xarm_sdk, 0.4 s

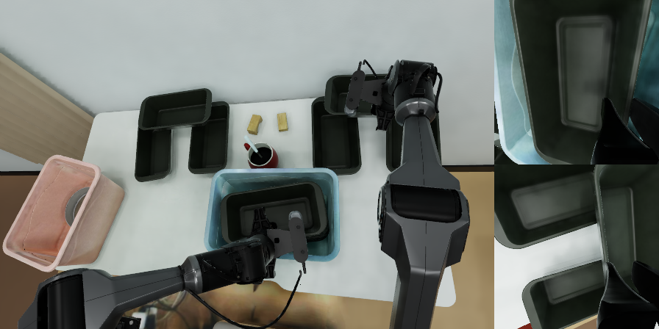R 566 -333 176, 31 10 -94, 93 -23 28, 23. L 246 -81 171, 32 -2 -95, -94 -15 -31, 23. Camera 145 -218 880, 35 27 -90, 7 -96 -26
right.set_servo_cartesian([565.7, -332.8, 176.3, 163.4, -9.6, 79.2])
right.set_gripper_position(192)
left.set_servo_cartesian([245.7, -81.0, 170.8, -162.0, -4.0, -82.2])
left.set_gripper_position(195)

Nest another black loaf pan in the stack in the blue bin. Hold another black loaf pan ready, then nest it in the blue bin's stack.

right.set_gripper_position(191)
left.set_servo_cartesian([277.6, -40.2, 223.3, -161.9, -4.8, -82.6])
left.set_gripper_position(199)
